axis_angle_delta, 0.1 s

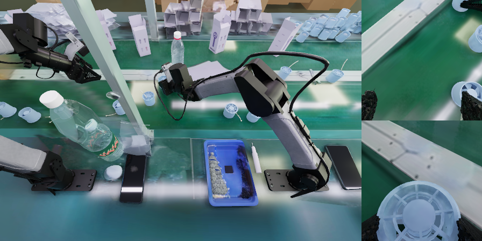R 467 85 31, 69 56 -45, 63 -78 0, 50. L 381 351 163, 44 -49 -75, -74 -68 1, 79. Camera -84 3 556, 52 0 -85, 0 -100 0

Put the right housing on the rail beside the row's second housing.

right position: -3.6 -6.4 3.7; rotation: 0.09 -0.06 -0.99 15.2; gripper: 0.8
left position: 0.0 0.0 0.0; gripper: 8.0
